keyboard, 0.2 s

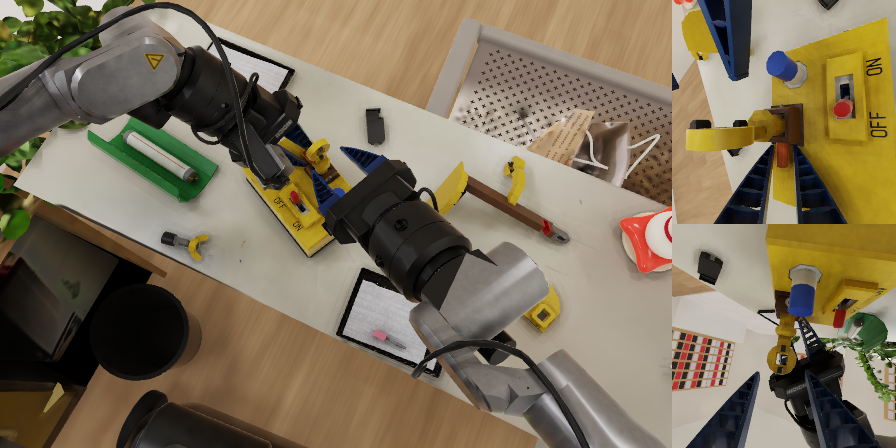R -5 612 266, -47 49 73, -77 17 -62, 44. L -44 691 314, 64 76 -12, -69 50 -52, 19. Camera 758, 0 96 29, 100 0 0

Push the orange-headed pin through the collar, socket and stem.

L> a1 r1 x1
